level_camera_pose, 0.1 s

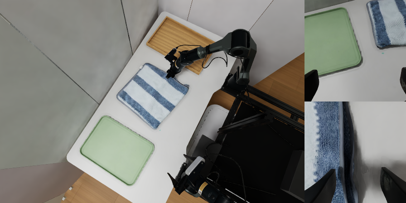R 118 1035 480, -22 97 10, 66 7 75, 53. L 110 832 -59, -59 62 52, 70 7 71, 100. Camera 1088, 0 96 27, 100 0 0
R529759370478597510566507575053 L527708235441562552570507571100

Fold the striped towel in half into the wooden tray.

R527760370477597511565508575050
